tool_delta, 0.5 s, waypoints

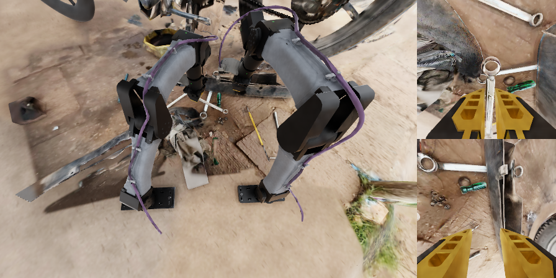R 142 409 418, -6 94 34, 26 -32 91, 40. L -43 473 380, 2 100 2, 46 -3 89, 11. Camera 589, 2 94 33, 100 -2 0

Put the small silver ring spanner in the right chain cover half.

R529393453524513526501 L500500500500500500489
